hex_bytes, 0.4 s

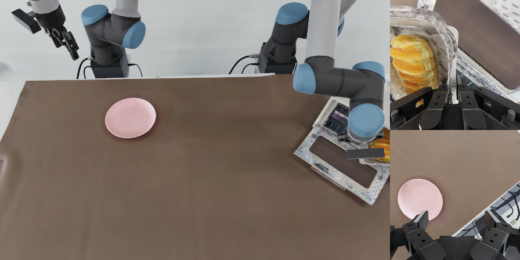R -408 595 716, 0 100 1, -75 0 66, 85. L 552 776 495, 46 83 32, -89 42 17, 7. Camera 905, 1 82 57, 100 -1 0

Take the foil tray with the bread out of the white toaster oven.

8008008008008008000058038077F8800800800EA9
